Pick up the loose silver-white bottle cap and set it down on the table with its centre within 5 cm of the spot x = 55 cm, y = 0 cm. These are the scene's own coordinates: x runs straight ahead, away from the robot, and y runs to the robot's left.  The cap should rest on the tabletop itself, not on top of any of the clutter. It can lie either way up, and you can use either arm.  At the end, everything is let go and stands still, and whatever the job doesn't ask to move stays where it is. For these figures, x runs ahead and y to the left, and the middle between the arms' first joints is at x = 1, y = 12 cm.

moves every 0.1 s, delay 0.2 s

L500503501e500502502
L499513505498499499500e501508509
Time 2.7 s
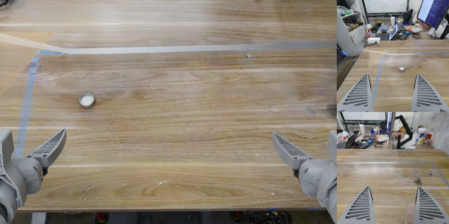C564 R565697335499564577600499503118e551634188 L429693334497561579600502502119e431633186

L500525512497499499500e501516519
L501537519495499498500e502523529
L501545525494498498500e502527539
L505549532493498498500e503529548
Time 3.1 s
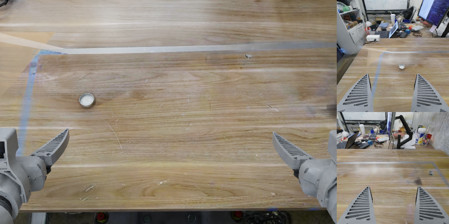C564 R565697335499564577600499503118e551634188 L429702338497564577600500503119e431637192

L507550538493499498500e504529556
L510548543492499498500e504526563
L514544546491500498500e504522569
L516538549491501499500e504516572
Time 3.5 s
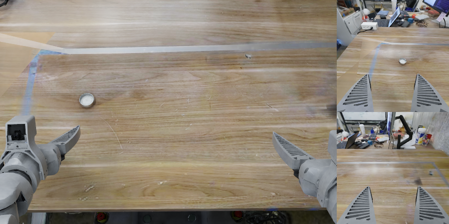C564 R565697335499564577600499503118e551634188 L431723351498572569600498505119e432647212

L516530549492501499500e504510573
L515522548492501500500e503503570
L514515544492502501500e503498567
L512508540493502501500e503493562
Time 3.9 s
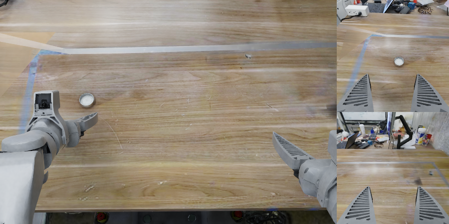C564 R565697335499564577600499503118e551634188 L437737368500581559600497504119e433652238

L509503535494502501500e503491553
L507500528495502502500e503490543
L507498521497501501500e502491532
L504498512498500501500e501494519
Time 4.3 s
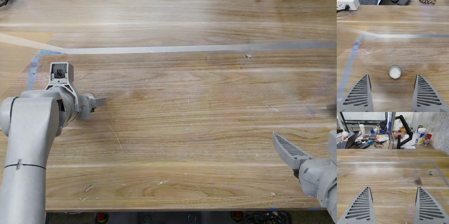C564 R565697335499564577600499503118e551634188 L441740381501586551600498501119e433650259

L501499504e501497508
hold
hold
hold
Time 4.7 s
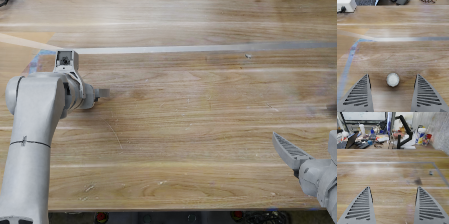C564 R565697335499564577600499503118e551634188 L442739384500587550600499501119e433648265

hold
L500504500500500500495
L500507500500500500495
L500506502500500500490
L500505502500500500490
L500504503501500500490
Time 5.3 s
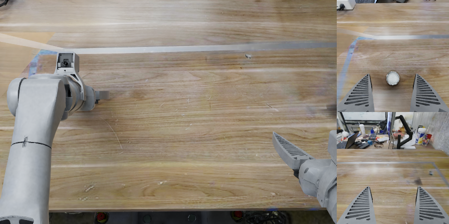C564 R565697335499564577600499503118e551634188 L442742383500587549600499501110e433648265

L500504502501500500490
L500504501500500500490
L500504501500500500490
L500503502501500500490
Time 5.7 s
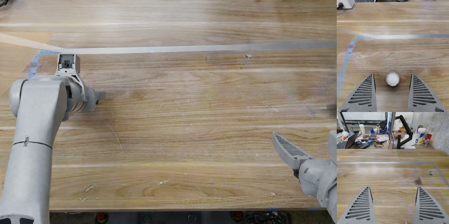C564 R565697335499564577600499503118e551634188 L442744383500587549600499501091e433648266

L500504502501500500490
L500505501500500500490
L499505501500500500490
L499502502501500500490
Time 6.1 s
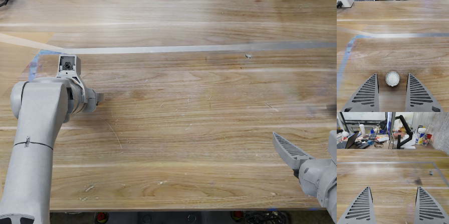C564 R565697335499564577600499503118e551634188 L442745383500587549600499501074e433648266

L500502502501500500490
L500504501501500500490
L499503501500500500494
L499501501500500500490
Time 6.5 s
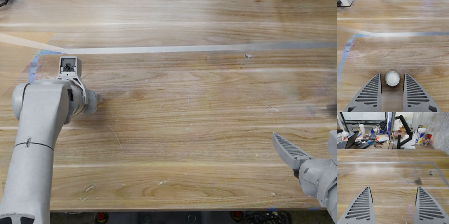C564 R565697335499564577600499503118e551634188 L442747384500587550600499501055e433647266

L500500501500500500490
L500500500500500500490
L499500501500500500490
L499500501500500500490
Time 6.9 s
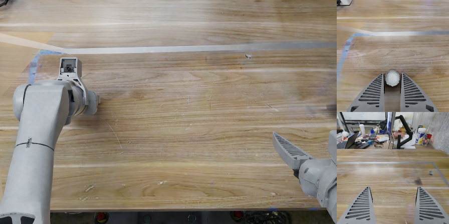C564 R565697335499564577600499503118e551634188 L442747384500587549600499501041e433647267

L500500500500500500490
L500500500500500500495
L500500500500500500495
L500499500501500500495
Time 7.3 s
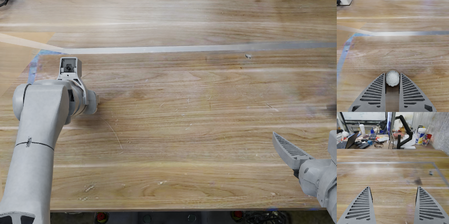C564 R565697335499564577600499503118e551634188 L442747384500587549600499501036e433647267

L500500500500500500505
hold
hold
hold
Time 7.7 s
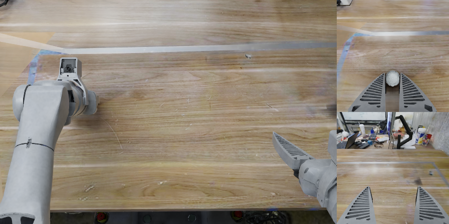C564 R565697335499564577600499503118e551634188 L442747384500587550600499501036e433647266

hold
L501494499
L502488499
L502484501
L503485500
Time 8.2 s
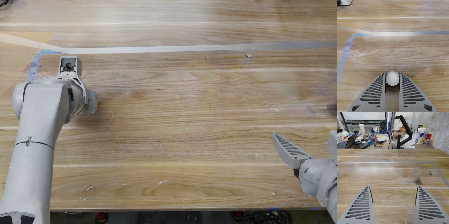C564 R565697335499564577600499503118e551634188 L442745384500587549600499501036e434647266

L503485500
L504485500
L503485500
L503485500
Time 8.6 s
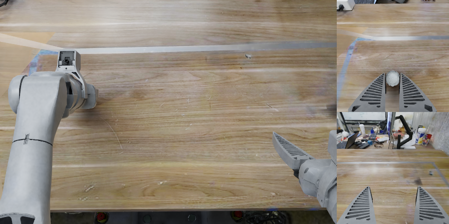C564 R565697335499564577600499503118e551634188 L443739384500587549600499501036e434648266

L501490500
L501495500
hold
hold
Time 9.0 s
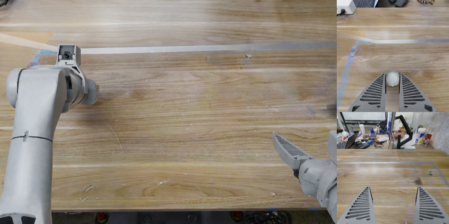C564 R565697335499564577600499503118e551634188 L444735384501587549600499501036e435648266

hold
hold
hold
hold
hold
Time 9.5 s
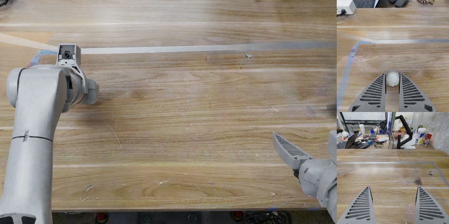C564 R565697335499564577600499503118e551634188 L444735384500587549600499501036e436647267

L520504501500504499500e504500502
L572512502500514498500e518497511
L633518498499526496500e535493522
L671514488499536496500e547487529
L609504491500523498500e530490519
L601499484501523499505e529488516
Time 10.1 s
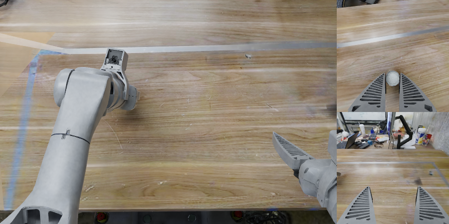C564 R565697335499564577600499503118e551634188 L488741383517588545595498468031e445645272

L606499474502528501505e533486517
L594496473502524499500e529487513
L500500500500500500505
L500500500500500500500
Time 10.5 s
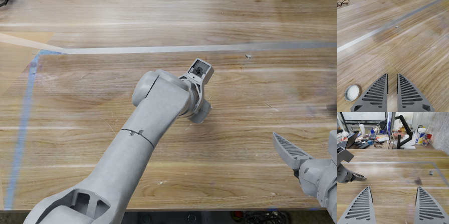C564 R565697335499564577600499503118e551634188 L526741375531587539579499439024e456641278

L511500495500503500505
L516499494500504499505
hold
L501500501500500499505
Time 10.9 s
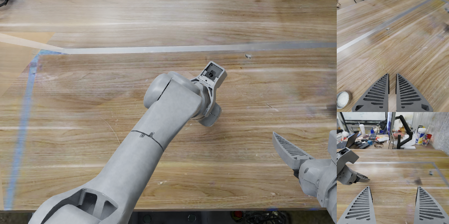C564 R565697335499564577600499503118e551634188 L526741375530587539579499439015e458641279

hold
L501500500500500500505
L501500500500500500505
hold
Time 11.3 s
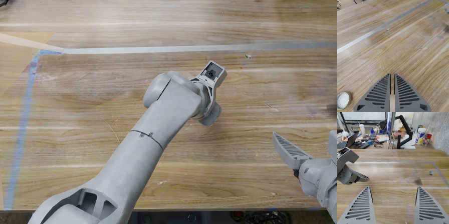C564 R565697335499564577600499503118e551634188 L526741375531587539579499439008e458641279

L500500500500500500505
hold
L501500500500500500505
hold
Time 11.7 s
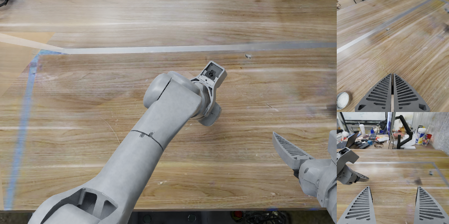C564 R565697335499564577600499503118e551634188 L526741375531587539579499439000e458641279

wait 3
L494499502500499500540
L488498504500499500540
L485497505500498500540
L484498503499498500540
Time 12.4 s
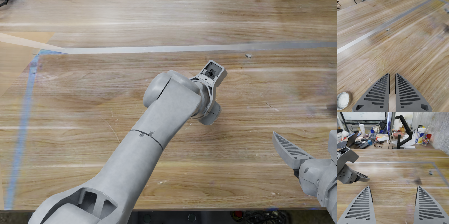C564 R565697335499564577600499503118e551634188 L525740376531587540580499439035e457641279

L485498503499498500540e486501502
L484498503500498500540e485501502
L479498507501498501540
L481498505500498501529
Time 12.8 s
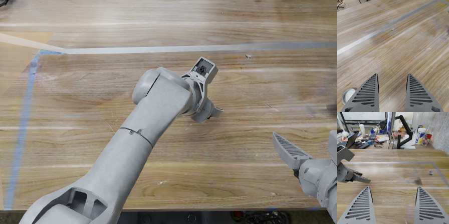C564 R565697335499564577600499503118e551634188 L520739377530587540581498442091e453641279

L488499501499499500514
L490500501499499500500
L487500502499498500500
L485500503
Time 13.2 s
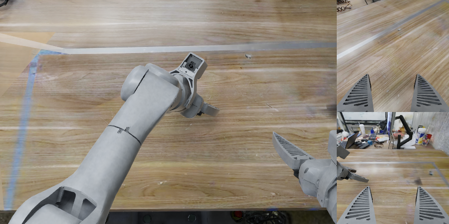C564 R565697335499564577600499503118e551634188 L514738379529587541582499443119e450642279

L485500503500498500500
L485500504
L485500503500498500500
L484500503
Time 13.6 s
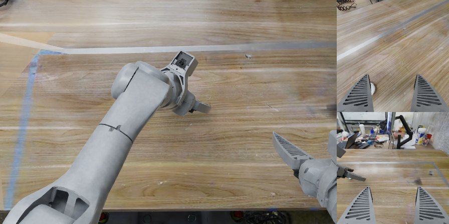C564 R565697335499564577600499503118e551634188 L508738381528587542583500445119e447642279

L485501502499498500500e489499502
L489501501
L487500504
L489500504500498500500
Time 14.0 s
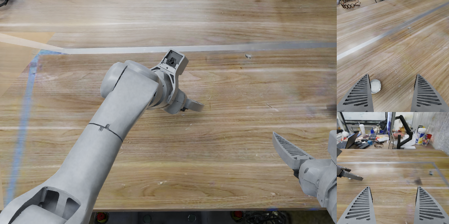C564 R565697335499564577600499503118e551634188 L503738382527587542585499447119e445642279

L489501503
L490501503
L491501503
L493501502500499499500
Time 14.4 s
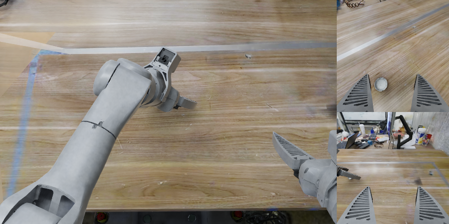C564 R565697335499564577600499503118e551634188 L499739383526587542586499448119e443642279

L493500502
L494501501
L495501501500499500500
L496500501
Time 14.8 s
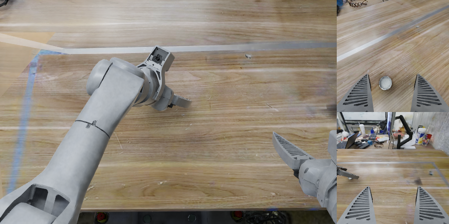C564 R565697335499564577600499503118e551634188 L496739384526587543586499449119e441642279

L495501501
L495501501
L495501501
L496501501500499500500
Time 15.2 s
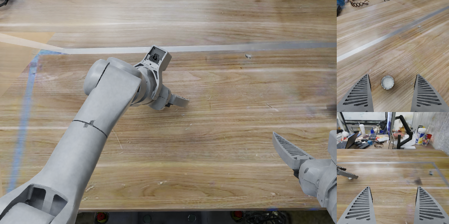C564 R565697335499564577600499503118e551634188 L494739385525587543587500450119e441642279

L495501501
L495501501
L495501501
L495502500499499499500
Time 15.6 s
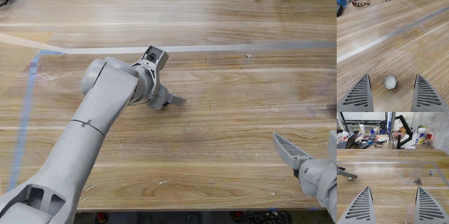C564 R565697335499564577600499503118e551634188 L493739386525587543587500451119e440642279

L495502500
L497501501
hold
hold
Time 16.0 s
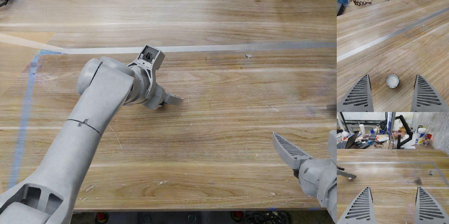C564 R565697335499564577600499503118e551634188 L491739386525587543587499451119e439642279

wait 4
L500503499500500500495
L500506499500500500495
L500507499500500500490
L500507499500500501490
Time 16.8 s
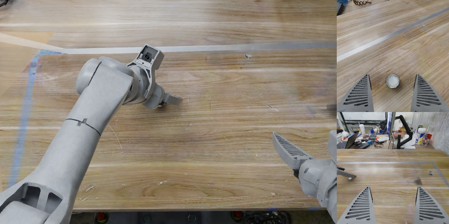C564 R565697335499564577600499503118e551634188 L491740386526587543587498451114e439642279

L500506500500499501490
L500505501501499500490
L500502501501500500490
L500504499500500500490
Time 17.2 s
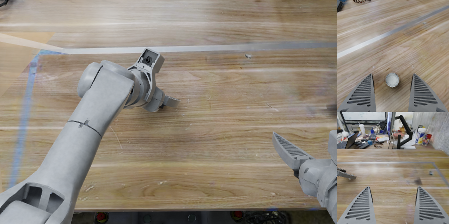C564 R565697335499564577600499503118e551634188 L491743386525587543588499452096e440642279

L499506499500500501490
L500506499500500501490
L500504501500500500490
L500504501500500500490
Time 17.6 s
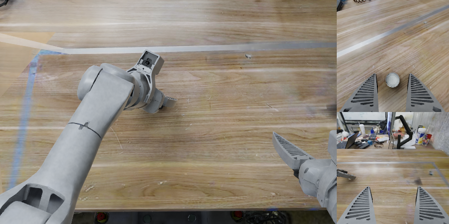C564 R565697335499564577600499503118e551634188 L491745385525587543588499452079e440642279

L500504501500500500490
L500503500500500500491
L500503500500500500490
L500504500500500500493
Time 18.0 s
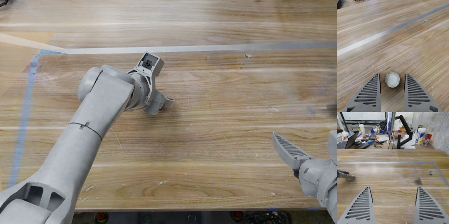C564 R565697335499564577600499503118e551634188 L491746386525587543587499451062e440641280

L500503501
L501501501501500500490
L501499501501500500495
L500500500500500501490
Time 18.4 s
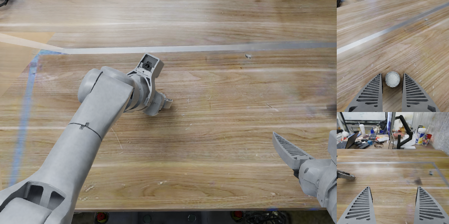C564 R565697335499564577600499503118e551634188 L491747386526587543587499451049e440641280

L500499501500499501490
L499500500500499501490
L499501499500500500490
L499500499500500500495
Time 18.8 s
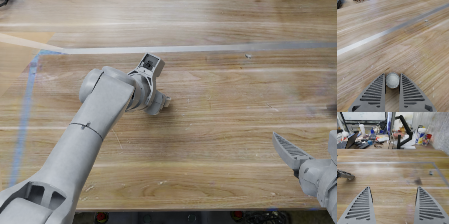C564 R565697335499564577600499503118e551634188 L492747386525586543587499452037e440641280

L499500500500500500495
L500500500500500500495
L500500500500500500505
hold
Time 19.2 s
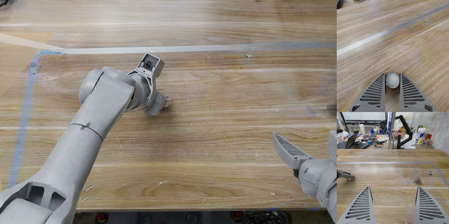C564 R565697335499564577600499503118e551634188 L491747386525586544588499452037e440642280

hold
L501494499
L503489499
L504486499
L504486498
L504485498
L504486498
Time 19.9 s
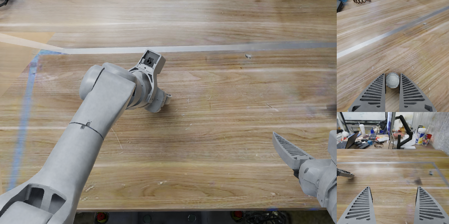C564 R565697335499564577600499503118e551634188 L492742386525586544588499452037e440642279

L502490499
L501496499
hold
hold
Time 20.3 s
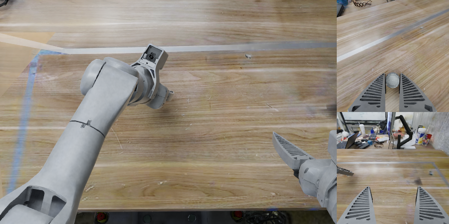C564 R565697335499564577600499503118e551634188 L493738385525586544588499452037e441642278

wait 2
L522504493499503500500e510498503
L571509479499510500500e531495508
L608508468500515500500e548490510
L594500473501513499500e542490508
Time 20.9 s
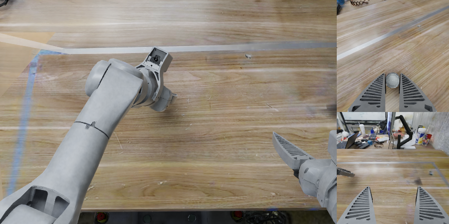C564 R565697335499564577600499503118e551634188 L504741381527587541585499447037e445642279

L546496489501506499500e521494504
L511498500
L500499503
L500499503
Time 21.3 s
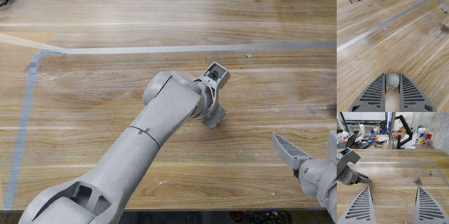C564 R565697335499564577600499503118e551634188 L528741374532587538578498437037e456639281

L500499502
L500499502
L500499502
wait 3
L500503500
L500505500
L500506500
L500505500
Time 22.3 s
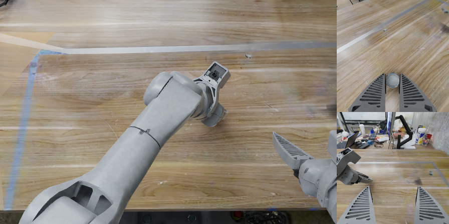C564 R565697335499564577600499503118e551634188 L528742375532587538578499437037e456639282

L500504500
L500504500e496497506
L501505500e495496507
L496506502
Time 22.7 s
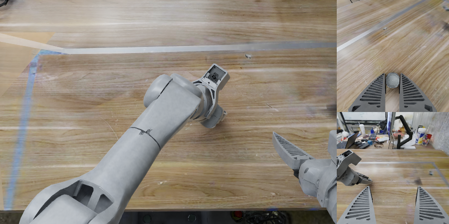C564 R565697335499564577600499503118e551634188 L529743375532587538578499437037e456639282

L498505500
L500505499
L501505499
L501505499
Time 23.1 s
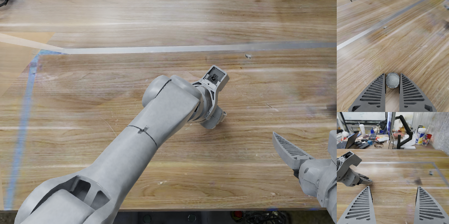C564 R565697335499564577600499503118e551634188 L527746375532587538578500437037e455638284

L502503499
L501502499
Le497497505
Le497498504
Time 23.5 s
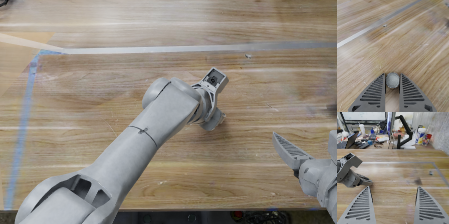C564 R565697335499564577600499503118e551634188 L528747375531587538578500437037e455637285

L497500502
hold
L502500498
hold
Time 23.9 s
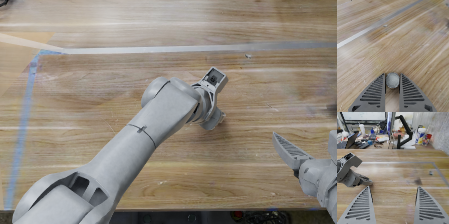C564 R565697335499564577600499503118e551634188 L528747375532587539578499437037e455637285

hold
hold
hold
L500500500500500500534
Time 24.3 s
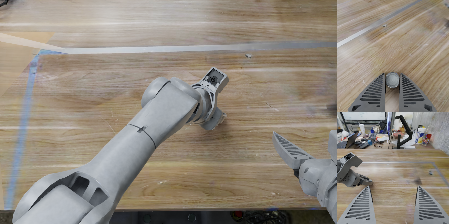C564 R565697335499564577600499503118e551634188 L528747375532587538578499437037e455637285

L500499500500500500534
L499494499500500500522
L499488498
L498486496
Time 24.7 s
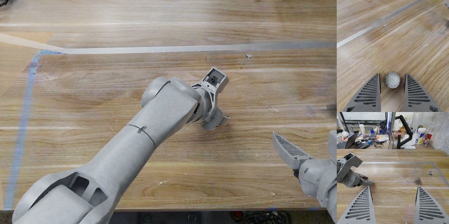C564 R565697335499564577600499503118e551634188 L528746376532587539578499437069e454637285

L497487495
L497487496
L497487496e492502499
L497487497e492501500
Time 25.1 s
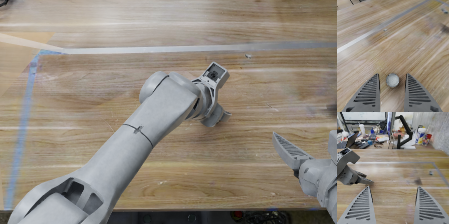C564 R565697335499564577600499503118e551634188 L527740374532587538578499437070e452639283

L493487499
L496491500
L498497499
hold
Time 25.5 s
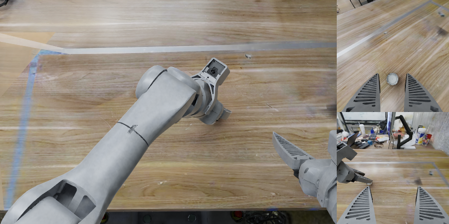C564 R565697335499564577600499503118e551634188 L527735373532587538578499437070e450640282

hold
hold
hold
hold
